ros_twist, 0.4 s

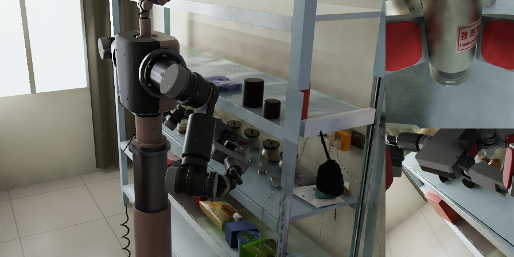R 301 -34 180, 37 92 -11, 78 -37 -50, 106. L 468 22 61, 42 -84 -35, -91 -39 -17, 8. Base. Camera -513 -1553 869, 39 86 -34, 91 -41 0

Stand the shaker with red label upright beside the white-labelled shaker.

right_twist: {linear: {x: -0.022, y: -0.014, z: 0.012}, angular: {x: 0.23, y: 0.51, z: -0.15}}
right_gripper: {position: 0.106}
left_twist: {linear: {x: 0.057, y: -0.001, z: -0.003}, angular: {x: -0.13, y: 0.37, z: 0.27}}
left_gripper: {position: 0.001}
cmd_vel: {linear: {x: 0.000, y: 0.000}, angular: {z: 0.000}}
